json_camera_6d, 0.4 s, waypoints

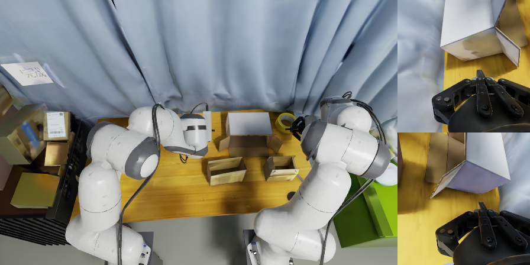R 470 -16 1289, -61 3 79, 0 -100 3, 0. L 70 -10 1284, 59 2 81, 1 100 -3, 0. Camera 1202, 0 -53 -85
{"right": {"position": [0.470, -0.016, 1.289], "rotation": [-0.791, -0.016, -0.612, -0.004, -1.000, 0.031], "gripper": 0.000}, "left": {"position": [0.070, -0.010, 1.284], "rotation": [0.807, -0.027, -0.590, 0.012, 1.000, -0.028], "gripper": 0.000}}

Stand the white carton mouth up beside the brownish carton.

{"right": {"position": [0.444, -0.016, 1.314], "rotation": [-0.789, -0.010, -0.615, -0.014, -0.999, 0.033], "gripper": 0.000}, "left": {"position": [0.097, -0.010, 1.308], "rotation": [0.760, -0.033, -0.649, 0.016, 0.999, -0.032], "gripper": 0.000}}
